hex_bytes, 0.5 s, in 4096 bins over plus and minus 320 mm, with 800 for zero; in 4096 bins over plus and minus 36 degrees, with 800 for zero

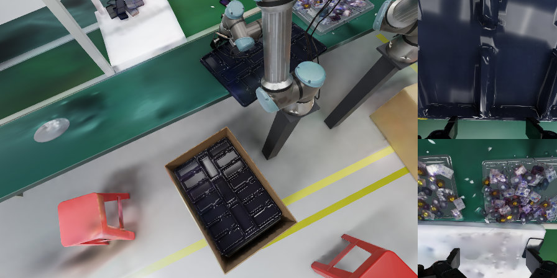R 777 494 1158, -18 88 45, -91 3 -42, 87. L -33 903 934, -25 90 34, -81 0 -59, 88. Camera 918, -10 92 37, 99 11 0

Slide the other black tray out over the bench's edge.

80080080080080080001B7D48097B77F08057DC000
